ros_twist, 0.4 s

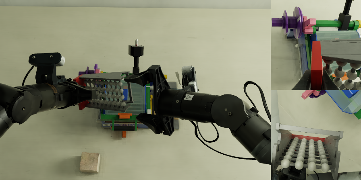R 252 -23 262, 34 76 -55, -62 -26 -74, 99. L 285 118 223, 48 -39 -79, -15 -92 37, 9. Camera 3 2 849, 42 -3 -91, 0 -100 4

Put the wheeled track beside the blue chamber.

right_twist: {linear: {x: 0.020, y: 0.020, z: 0.001}, angular: {x: 0.14, y: 0.17, z: -0.09}}
right_gripper: {position: 0.099}
left_twist: {linear: {x: -0.003, y: 0.000, z: 0.004}, angular: {x: -0.01, y: -0.01, z: 0.00}}
left_gripper: {position: 0.000}
